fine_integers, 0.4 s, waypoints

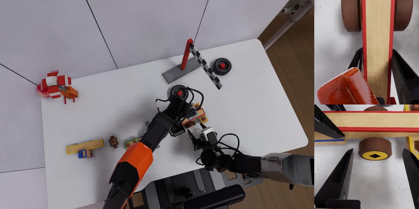R 240 -100 68, 86 18 -48, 18 -98 -5, 59. L 284 -38 58, 6 -36 -93, -99 -16 0, 31. Camera 177 86 823, 27 -7 -96, -26 -97 0
23994,-10022,6761,-25881,-1933,-15211,5893,28402,-3763,5841,21887,-18606,4180,3138

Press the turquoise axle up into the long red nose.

24007,-10015,6746,-25878,-1918,-15213,5867,28446,-3821,5238,21925,-18627,4094,5402
